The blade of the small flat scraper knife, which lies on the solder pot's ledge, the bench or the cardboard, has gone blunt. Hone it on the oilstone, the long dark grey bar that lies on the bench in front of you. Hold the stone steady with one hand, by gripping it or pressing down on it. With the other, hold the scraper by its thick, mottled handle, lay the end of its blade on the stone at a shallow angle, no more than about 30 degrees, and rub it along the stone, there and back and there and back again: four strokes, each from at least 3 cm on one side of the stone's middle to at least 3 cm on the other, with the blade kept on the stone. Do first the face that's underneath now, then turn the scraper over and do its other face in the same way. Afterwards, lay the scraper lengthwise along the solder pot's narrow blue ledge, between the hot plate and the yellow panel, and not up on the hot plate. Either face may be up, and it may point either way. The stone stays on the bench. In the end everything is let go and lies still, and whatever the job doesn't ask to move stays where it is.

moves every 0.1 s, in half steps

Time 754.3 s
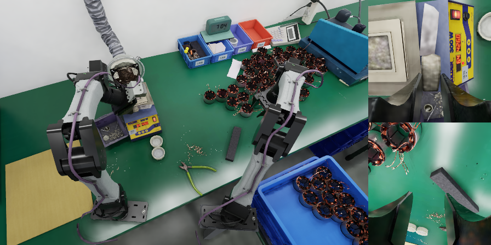C557 R587684384496598519544519412041 L458678381556578529529515405023

R501498491 L509504496494504487490
R498498492 L509504496494504487490
R498498492 L508504498494504487490
R498498492 L508502498494502490490
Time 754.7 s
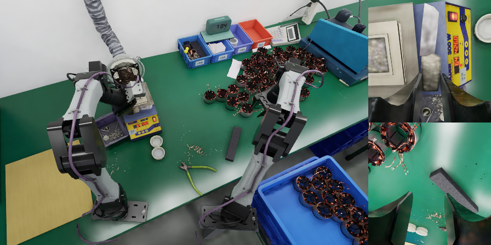C557 R587684384496598519544519412041 L459679381559576527528512405023

R498498492 L505498499497502493490
R498498492 L505494499
R499498495 L503496499
R498498496
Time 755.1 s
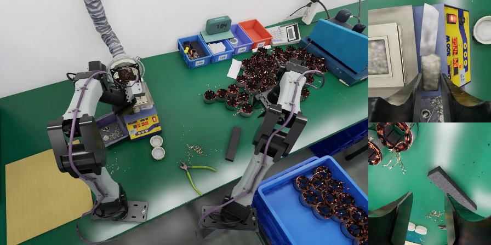C557 R588684382495598518544518412041 L459678381560575526528511405023

R496498500
R495498501
R495498501
R496498502
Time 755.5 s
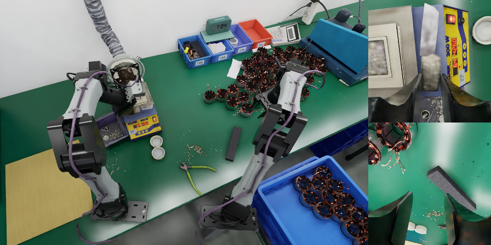C557 R588684382495598517544518412041 L459679381561575526528511404023

R496498502
R496498502
R496500502
R496500502
R496500502
R496500502
R496500502
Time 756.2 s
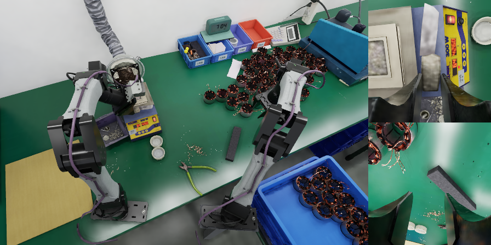C557 R588684382495598517544518412041 L459678381561575526528510404023

R496500502 L498504499
L498510496497498501490
L497516493496498500490
L498520492494498499490
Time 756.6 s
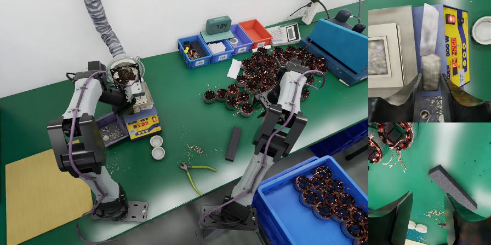C557 R587683382494598518544519412041 L459679381561575526528510404023

L496526491491498499490
L494528490489498498490
L494530487489498498490
L495524488492498498490
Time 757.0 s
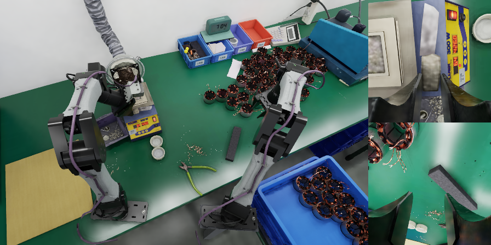C557 R587684382494598518544519412041 L458681381561575524529507405023

L497522486492498498490
L498524485491498499490
L498526485491498499490
L499528486489498498490
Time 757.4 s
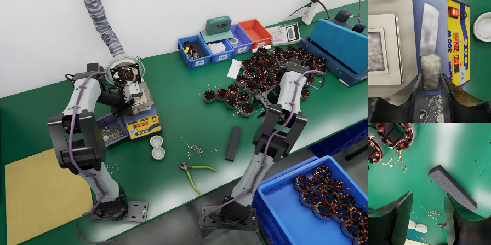C557 R587684382494598518544519412041 L457682381561575524530506405023

L500530484489498498490
L502532485489498498490
L502530485489500498490
L501530487489500498490
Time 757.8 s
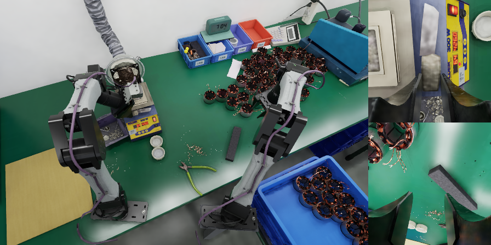C557 R587684382494598518544519412041 L457684380562575522530504405023

L501530487489500498490
L501528487489500498490
L503526488491500499490
L503526488491500499490
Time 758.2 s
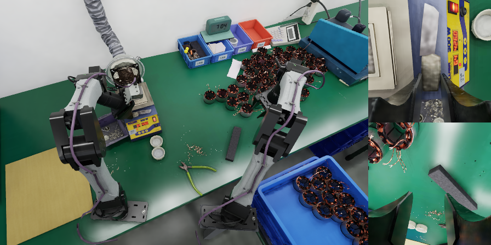C557 R587684382494598518544519412041 L457686380562576520530501405023

L504526486489500498490
L504528486489500498490
L504528486489500498490
L504532486488500500490
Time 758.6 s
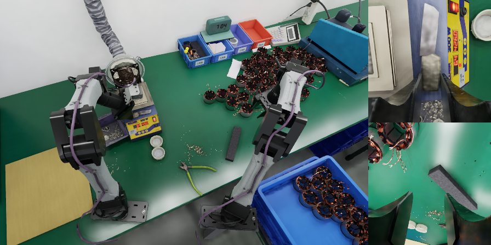C557 R587684382494598518544519412041 L457687380563575520530500405023

L500500500500500500490
hold
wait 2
L500502500500500500514
L500502500500500500513
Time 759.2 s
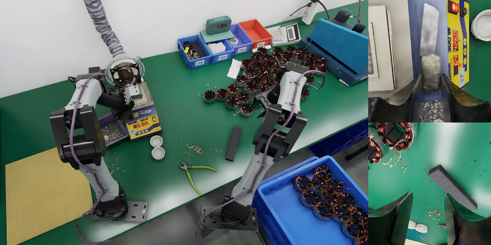C557 R587684382494598518544519412041 L457687380563575519531499405028

L500502500500500500511
L497502505
L498502508
L498502508
L498488508508500502500
L498474508512500503500
L499450506520500505500
L499426506528500507500
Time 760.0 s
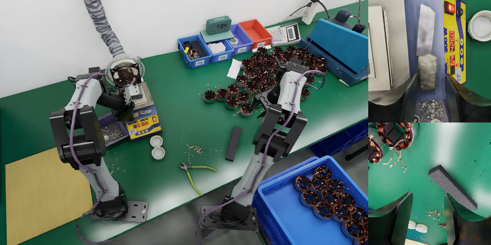C557 R587684382494598518544519412041 L457685379563575520531500405034

L498404503537500508500
L498394499539500509500
L499410497534500509500
L499428497528500507500
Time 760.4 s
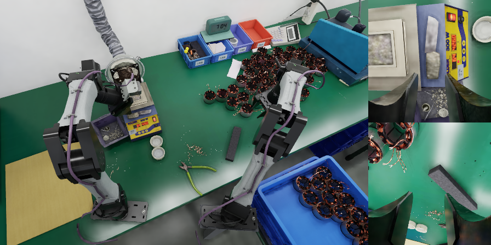C557 R587684382494598518544519412041 L457672379561573532530516406034

L499454497519500504500
L498472499512500503500
L499480502510500503500
L499480502510500503500
L499480502510500503500
L499480502510500503500
L499480502510500503500
L499480502510500503500
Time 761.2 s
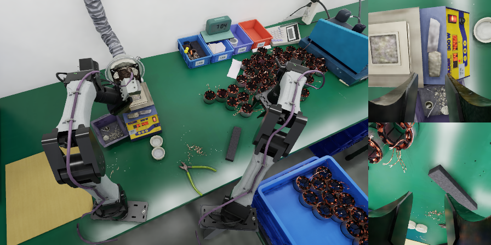C557 R587684382494598518544519412042 L457670379560572534530519407034

L499482502508500502500
L500488500506500501500
hold
hold
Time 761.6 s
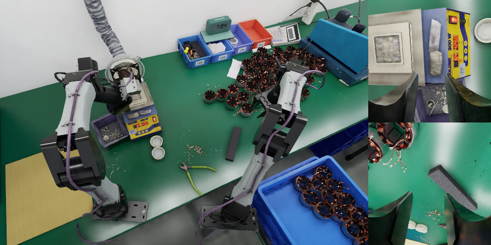C557 R587684382494598518544519412042 L457668379560572536530522407034

hold
hold
hold
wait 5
L498504499
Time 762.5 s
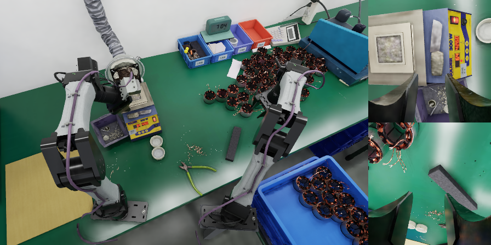C557 R587684382494598518544519412042 L457667379560571537530523407034

L498504499
L499504497
L499504497
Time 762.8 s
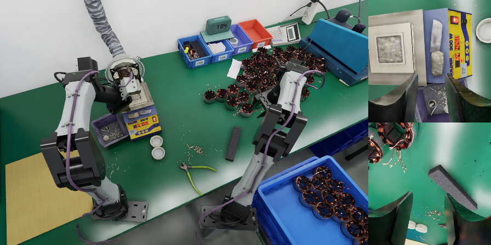C557 R587684382494598518544519412042 L457667379560571537530523407034

done
